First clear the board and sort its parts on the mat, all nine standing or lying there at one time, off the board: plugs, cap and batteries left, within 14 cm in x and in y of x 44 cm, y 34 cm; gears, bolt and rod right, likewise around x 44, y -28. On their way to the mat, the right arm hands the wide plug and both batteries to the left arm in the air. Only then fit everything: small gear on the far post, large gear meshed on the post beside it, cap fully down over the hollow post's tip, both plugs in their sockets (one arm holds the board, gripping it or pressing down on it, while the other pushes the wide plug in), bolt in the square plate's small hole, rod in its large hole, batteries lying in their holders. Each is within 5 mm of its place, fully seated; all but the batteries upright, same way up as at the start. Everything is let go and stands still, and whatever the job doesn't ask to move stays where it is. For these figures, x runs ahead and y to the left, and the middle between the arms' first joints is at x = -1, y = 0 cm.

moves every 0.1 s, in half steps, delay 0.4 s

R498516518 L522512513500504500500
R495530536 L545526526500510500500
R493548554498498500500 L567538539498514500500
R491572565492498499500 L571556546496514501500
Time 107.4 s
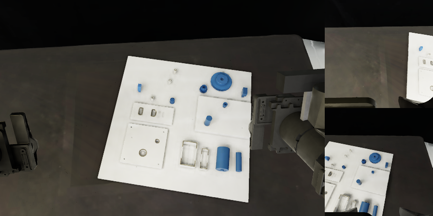C564 R555633300498568573600497506074 L435633292496567574600502504073

R491584567490498499500 L565570545492510501500
R489584565490498499500 L561572542492508503500
R489580565492498499500 L561572542492506503500
R487582567492498499500 L563574543494508503500
R488564547494498499500 L540562530494504503500
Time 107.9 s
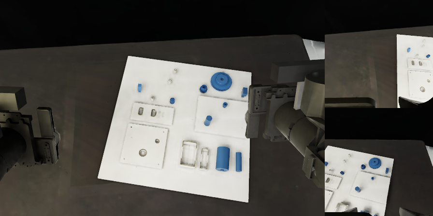C564 R554638310498567574600497506074 L448635298506564576600501492073

R487558549 L540560530494504503500
R486554557 L544562532494504503500
R485566569496498499500 L561572539493508505500
R487560551494498499500 L547560528494504503500
R487558551494498499500 L546548532497504504500
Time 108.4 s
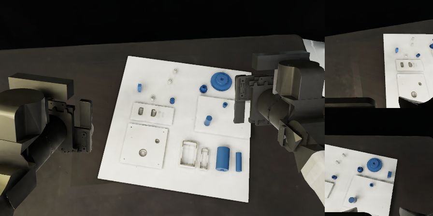C564 R553649320498569572600497506074 L460641305512565575599501483073

R487556553 L547540539500504502500
R485566569 L564546549500508502500
R486562547494498499500 L550542537498506502500
R486564543492498499484 L550542535498506502484
R486562547494498499484 L552542537500508502484
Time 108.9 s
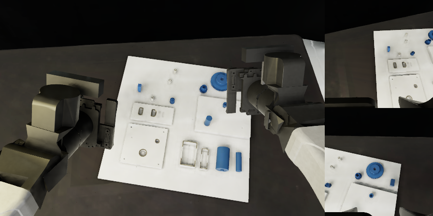C564 R552656330497570572600497507074 L470650310517567572597501476073

R486566561496496499495 L568546547500512502494
R488562541494498499507 L554544533498508502507
R490562531492498501500 L555548530497510504500
R490556527492498499500 L556548532497510504500
R487556535494498499500 L569552544498514502500
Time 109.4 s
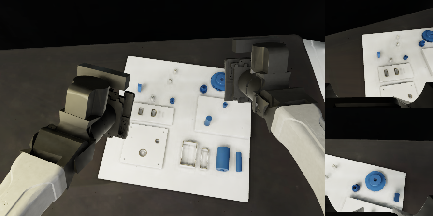C564 R550664341497570572600497507061 L482656317522567571595501469059

R491554523492498499500 L554548531497512504500
R491548507492498499500 L553552525496514503500
R492542499492498499500 L553552525496514503500
R492536497492498499500 L559552530496514503500
R492536497492498499500 L558554522496516503500
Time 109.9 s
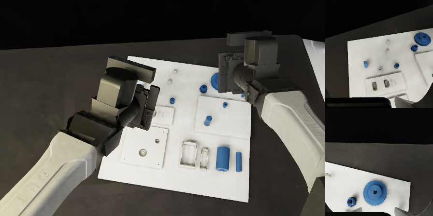C564 R549669348497570572600497507057 L493662324526567569593502463059

R493536495492498501500 L541548508494514503500
R495534495492498499500 L534544505494512503500
R497524496494498499500 L529540506496510503500
R499512496 L531542506494510503500
L530546502494510503500
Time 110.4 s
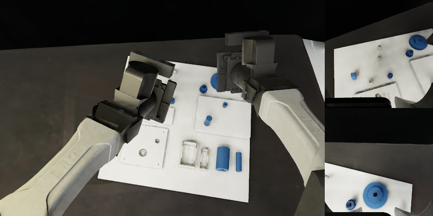C564 R549671349497570571600497508057 L501667330530567568591502458059

L528546500492510503500
L525546497492510503500
L524544499494510503500
L525546497491510505500
L521544493491510505500
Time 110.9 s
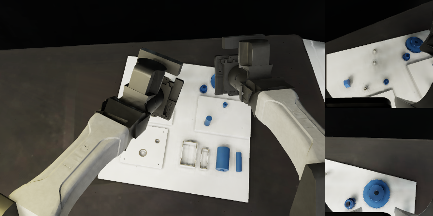C564 R548674348497572569600497508057 L505668332532566568590502456059

L517542490491508505500
L512542485491506505500
L510542487491506505500
L508542487491506505500
L508542487491506505500
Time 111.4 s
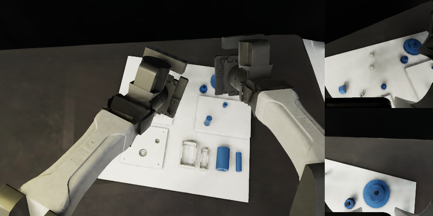C564 R549674348497572569600497508057 L507669334533566568589502454059

L508538487491506505500
L506528489494504503500
L501514492
L499502496
L496500497
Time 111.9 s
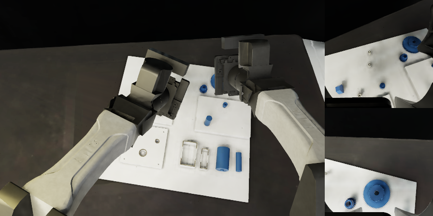C564 R548674348496572569600497509057 L508671334533567566588503453059

L496502497
L496502497
L496500497
L496502497
L496502497
L496500497
L496502497
L496502497
R498500518 L506500513
R495500536 L516500528
R493504554 L526502544
R492512557 L528508546
R493520535 L519514527
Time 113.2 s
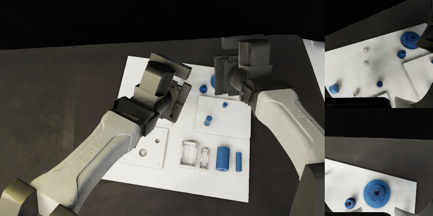C564 R548674348496572569600497509057 L509674332534569564587502451059

R496532516492500499500 L511524510
R497538504492500499500 L504532499
R497532504 L504526501
R497526506 L506528501
R497522506 L506530503
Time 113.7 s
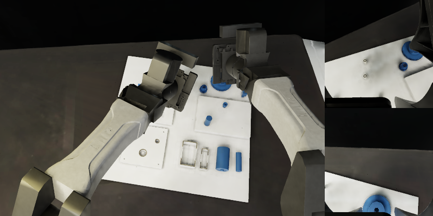C564 R548674356496571570600497509057 L513674340534568565587502451059

R497522504 L506532503
R497526504 L506534501
R498528502 L504534501
R498532502498502500494 L504534501502500498474
R498534502498500500494 L506530503502500498474
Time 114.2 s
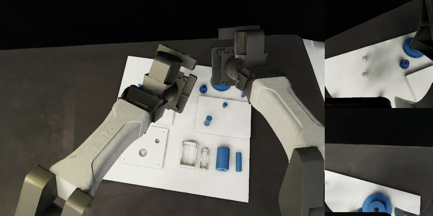C564 R548676356496572569600497509057 L513677340534569564587502451059

R498534502 L507522507504500499487
R497528504 L509516509504500497508
R497526508 L509514509504500497500
R497524508 L509514509
R497524508 L509514507
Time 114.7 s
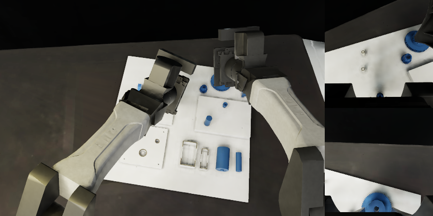C564 R548677355496573569600497509053 L512680338533571562587502451035

R497522504 L509514507
R498516502 L507512507
R498506502 L506510503
R497498504 L506504501
R498496502 L504500501
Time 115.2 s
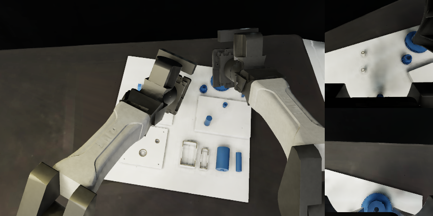C564 R548680356496573569600497509051 L512681339533570563587502451033

L504498501
hold
hold
hold
hold
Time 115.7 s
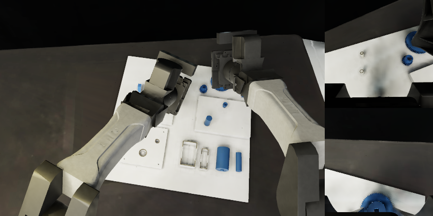C564 R547681356496573569600497509051 L513682340534569564587502451033

R502498500500502500470 L498500498500500500473
R502498500500502500470 L498500498500500500473
R502498500500502500482 L498500498500500500487
R502498500500502500493
R502498500500500500493
R500498500500500500493
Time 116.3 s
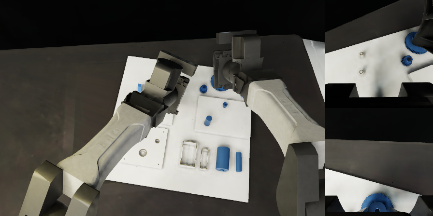C564 R547681356496573569600497509029 L513682340534569564587502451010

R500476500 L498478498
R500456500 L498458498
R514418498500504500490 L490418497
R527380498502506500490 L482378496498498502500
R555386493504512501490 L458378498502492500500
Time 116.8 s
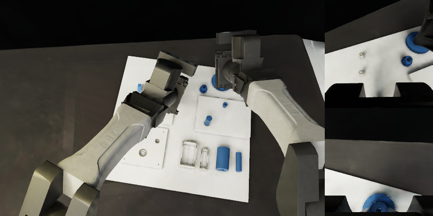C564 R547681356496573569600497509029 L513682340534569564587502451010

R579406484504516501490 L429386501504486499500
R606426478502522500490 L408408494504482499500
R593444480502520500490 L409434498502482498500
R590458478502518500490 L403458499502480500500
R582464473502518500490 L405466499502480500500
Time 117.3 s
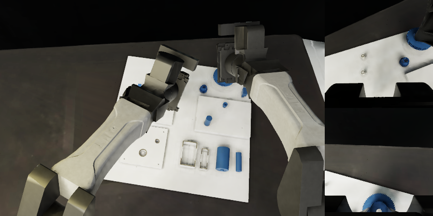C564 R549672356497573568600497507029 L512674339533570563587502451010

R589466470502520500490 L402466497504478499500
R580462478504518501490 L420448509510480497500
R579464482506518501490 L419436519517480494500
R575468484508516501490 L416432525519480494500
R577474482508516501490 L405436519519478494500
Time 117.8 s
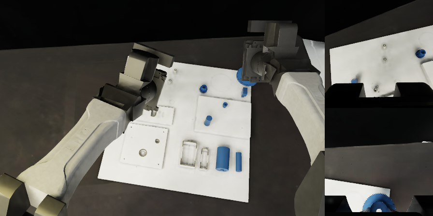C564 R565671354504574567600497497029 L497674336526574562591502459010

R564470490510514499490 L422438522519480496500
R549470498512510500490 L418442521519480496500
R531476506514508498490 L418444521519480496500
R524488505514506498490 L405446518517478496500
R522484505512506498490 L419444519516480498500
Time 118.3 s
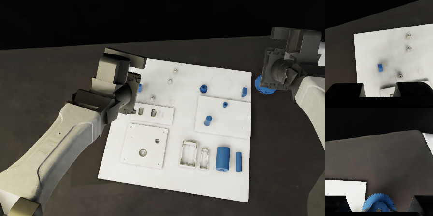C564 R580675349511577563599497486029 L480675335519575563595502470010

R521486507512504500490 L416442521518480498500
R521484511512504500490 L417444519518480498500
R521496511512504500490 L405446516516478498500
R521496507508504499490 L419446517516482498500
R520504505508504499490 L413446517516480500500
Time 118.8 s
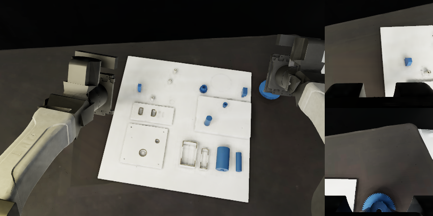C564 R582679349512576563599497484029 L465676335512575565598502480010

R520510505508504499490 L413448515516482500500
R520520503506504499490 L406452512516480500500
R520514503504504501490 L421450514516484500500
R520506505504504499490 L431464515516486502500
R520504505 L448474515518490502500
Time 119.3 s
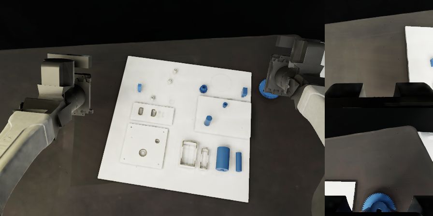C564 R582680350513574566599497484029 L453677335506575566599502490010

R520504503 L453480516518492502500
R518506500 L466486516516494502500
R518508498 L469484522516496502500
R516508498 L476486525516496502500
R510506497 L481486522514498502500
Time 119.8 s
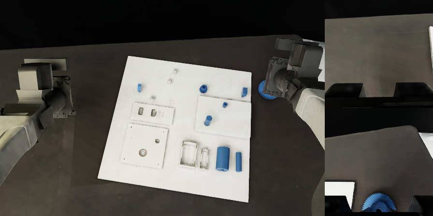C564 R582681350513573567599497484029 L441681334499574567600502499010

R502504498 L481494518510498501500
L482498514508498501500
L482504514508498501500
L482510512506498501500
L482514512
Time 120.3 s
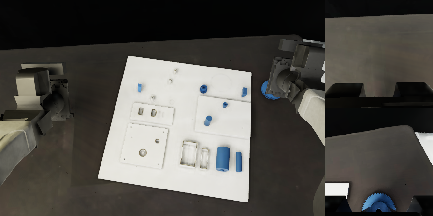C564 R585682350514573567598497482029 L439682335499572570600502500010

L482510512
L482502512
L483496510
L483498510
L481498508
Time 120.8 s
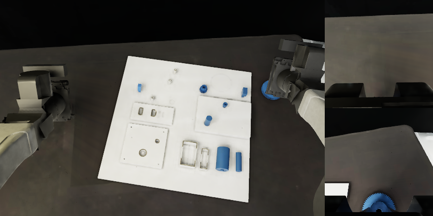C564 R585682350514573567598497482029 L439684335499571571600501500010

L483498508
L483496508
L489498507
L496498503
L499496504
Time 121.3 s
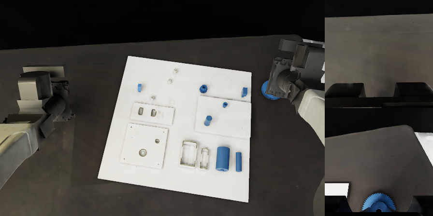C564 R585682350514573567598497482029 L438684336498570571600501501010

L502496502
L502498502
L502496502
hold
hold
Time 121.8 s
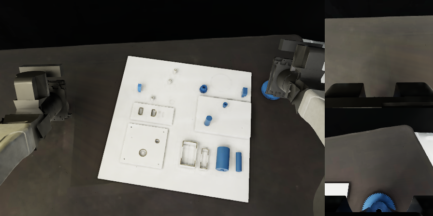C564 R585682350514573567598497482029 L436684336498570572600502502010

hold
hold
hold
hold
R500500500500500502523 L500498502500500500523
R500500500500500502523 L502498502500500500523
R500500500500500500518 L500498502500500500516
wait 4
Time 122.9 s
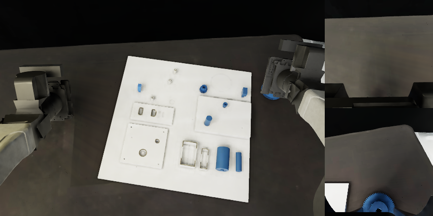C564 R585682350514573567598497482051 L436684336498570572600502501034

R500476500 L500480498
R500456500 L500460498
R491416495500498500500 L504420497
R481374489502496500500 L509388493
R461370477506490501500 L536396491498504502500
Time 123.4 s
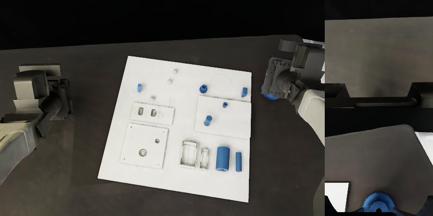C564 R585682350514573567598497482051 L436683337498569572600502501033

R440376464510486499500 L558412488
R422400453510480499500 L583440485500506500500
R431440454504482501500 L569468479496504501500
R434468451498482500500 L563480480496500501500
R436474447498482500500 L556484489498496502500
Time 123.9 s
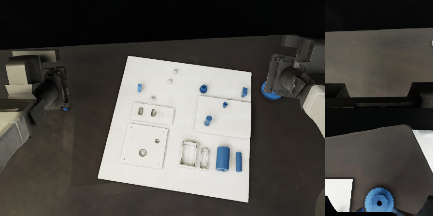C564 R583674347513575565599497483051 L438672340498569573600502500033

R428468438500478500500 L565486497500496502500
R438456453504480501500 L555490497
R435448457508480501500 L561504496498498502500
R435452455508480501500 L561520496494496501500
R427458444508478501500 L569528497494496503500
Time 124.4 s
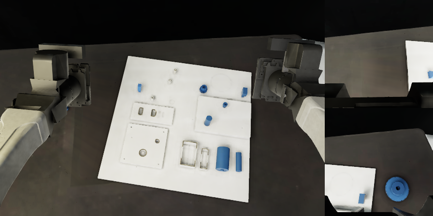C564 R570669339507575566600497493051 L454668340505569572600501492033

R437460459508480501500 L555524495494496503500
R435458461510480501485 L557518494496496503500
R435456461510480501485 L555514497496496503500
R426458450508480501494 L563514500497496504500
R438456463510482501507 L551516497496496503500
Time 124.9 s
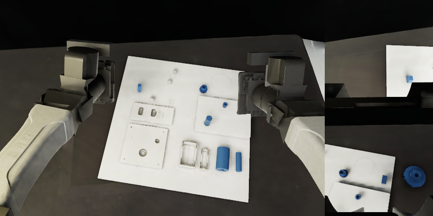C564 R556666327498575566600497506051 L471669341510568573599501486033

R446464465508484501500 L542518491494496503500
R456474464508488501500 L527516492494494503500
R459482462506488501500 L519514494496492503500
R460480468508490501500 L517514492495492505500
R464472481510492503500 L515514490495494505500
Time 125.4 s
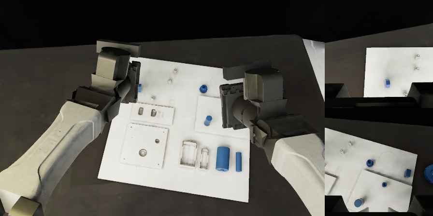C564 R543664320490574566598497518034 L484670342513567573598501481033

R479476493512496504500 L510512489493494505500
R490478503512500504500 L500510488494492503500
R493484505512502504500 L493508489496490503500
R495484509512502504500 L491510489496492503500
R493486509514502504500 L491510489496492503500
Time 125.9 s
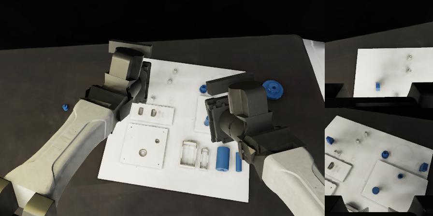C564 R536666313486576563597498525034 L489671343514567573598501480033

R492488511512502504500 L491510489496492503500
R495486509512502504500 L493510489496492503500
R494480511512502504500 L495508489496496503500
R494478511512502504500 L499508490
R494478511510502503500 L499504494
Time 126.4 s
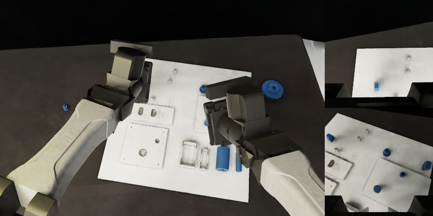C564 R536669312485576564597498525034 L489671343513567573598501482033

R495478509510500501500 L499504496
R495478509510500501500
R495480507508500501500
R497480506506502501500
R502484502
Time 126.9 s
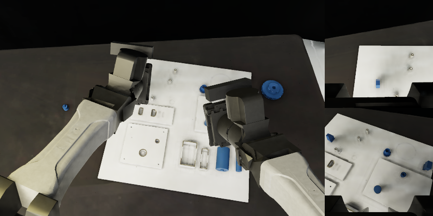C564 R536669313485575565597498525034 L488672342510569572599502484033

R502488502
R502492502
hold
hold
L502496502
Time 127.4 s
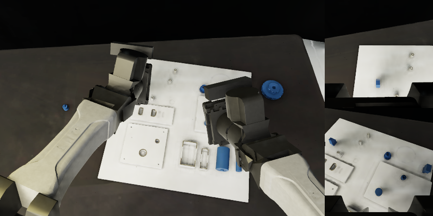C564 R535667313485573567597498525034 L488673342510569572599502484033

L502496502
R494500517 L504496519
R489500537 L505496535
R485504552 L507496555
R484516558 L508498564
R491526539 L504502545
R495536522 L497514524
R496540512 L492524511
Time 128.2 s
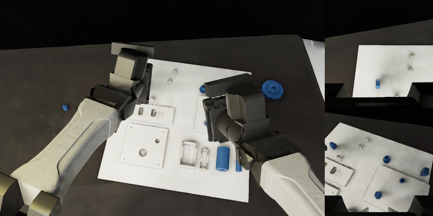C564 R534665318485571569597498524034 L490673345510569572599502484033

R497534510 L492522511
R499540508 L492522511
R499548504 L492520511
R500554500494500499500 L492520513
R501554496492500497500 L492518513
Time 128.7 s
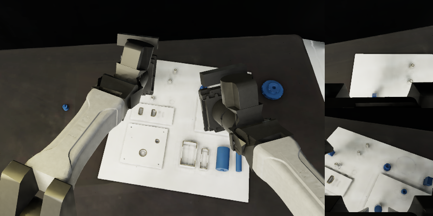C564 R533667322485571569597498524034 L491675350510569572599502484033

R501554492490500497500 L492522511
R503552492492500497500 L493526509
R503554490492500499500 L493528509
R504558488490500499500 L494526511
R503550490490500499500 L496518516
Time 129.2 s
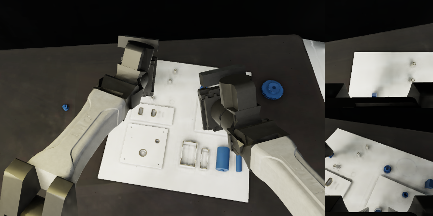C564 R533668323485570570597497524034 L491676349510569571599502484033

R503544494492498499500 L497512520506500497500
R503540494492498499500 L497508520506500497500
R503540492492498499500 L497506520506500497500
R503542492490498499500 L496508518
R503542490490498499500 L496508518
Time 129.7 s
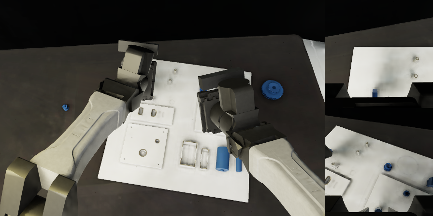C564 R533671323485570570597497524034 L491679348509571570599503484033

R501536490490498499500 L496508514
R501522492494498499500 L495508509
R500506498 L497504506
hold
hold
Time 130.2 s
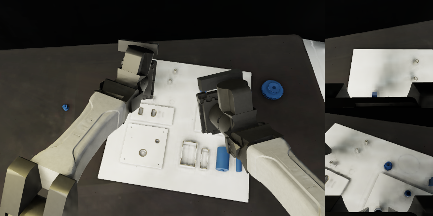C564 R533675322485572568597497524034 L491680350509569572599502485033

hold
hold
hold
hold
hold
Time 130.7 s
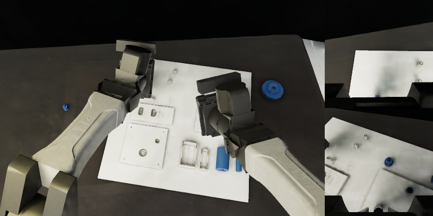C564 R533676322485573567597497524034 L490680351509569572599502485033

R500498500500500498474 L502500498498502500467
R500498500500500498474 L502500498498502500467
R500498500500500498485 L500500498498500500481
R502498502500502498495 L500498500500500500494
R502498502500502500495 L500498500500500500494
